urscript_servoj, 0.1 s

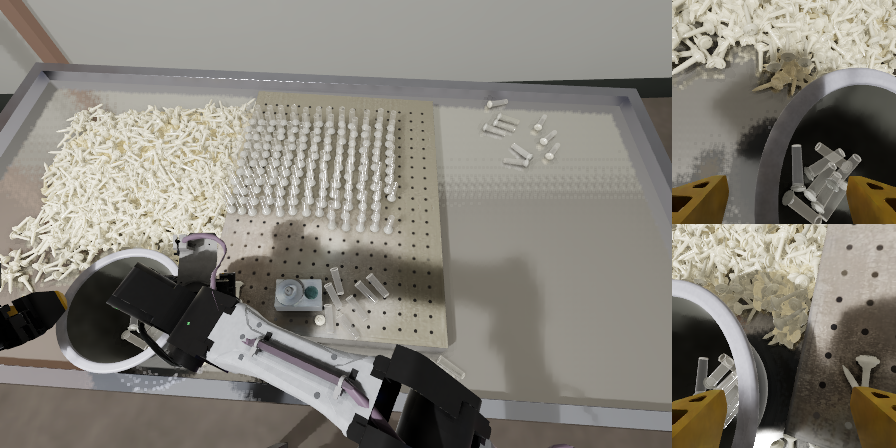R joints 63 128 107 -33 22 54, 312 247 113, 57 31 -76, 13 -95 -29, 60. L joints 60 105 73 -45 43 39, 285 499 112, 67 -19 -72, 13 -92 36, 59. Camera 103 18 701, 47 -2 -88, -4 -100 0
servoj([1.1023, 2.2391, 1.8631, -0.5751, 0.3838, 0.9398]) # right
rq_move(91) # right
servoj([1.0460, 1.8358, 1.2797, -0.7798, 0.7485, 0.6805]) # left
rq_move(94) # left

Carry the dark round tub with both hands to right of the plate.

servoj([1.1191, 2.2928, 1.9256, -0.5638, 0.4206, 0.9667]) # right
servoj([1.0460, 1.8358, 1.2797, -0.7798, 0.7485, 0.6816]) # left
rq_move(93) # left
